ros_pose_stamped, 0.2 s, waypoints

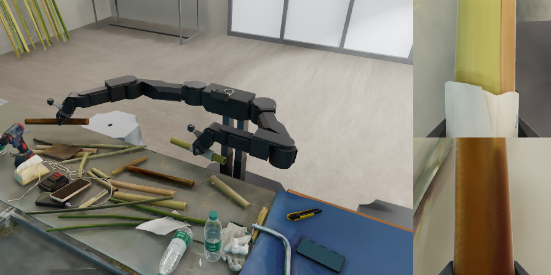R 572 -778 97, 27 -51 -82, -88 -48 1, 36. L 428 4 97, -2 -50 -87, -100 4 0, 40. Base. Camera 1524 688 1059, -71 -41 -56, -50 87 0
right_pose: {position: {x: 0.5722, y: -0.7783, z: 0.0975}, orientation: {x: 0.821, y: -0.485, z: 0.257, w: 0.157}}
right_gripper: {position: 0.0360}
left_pose: {position: {x: 0.4277, y: 0.0037, z: 0.0965}, orientation: {x: 0.670, y: -0.696, z: 0.178, w: 0.187}}
left_gripper: {position: 0.0402}
base: {forward: 0.0000, left: 0.0000, turn_left: 0.000}

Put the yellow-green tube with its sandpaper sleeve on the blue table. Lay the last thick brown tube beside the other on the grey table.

right_pose: {position: {x: 0.5713, y: -0.7786, z: 0.0971}, orientation: {x: 0.821, y: -0.485, z: 0.257, w: 0.157}}
right_gripper: {position: 0.0158}
left_pose: {position: {x: 0.4297, y: 0.0037, z: 0.0975}, orientation: {x: 0.671, y: -0.694, z: 0.180, w: 0.188}}
left_gripper: {position: 0.0171}
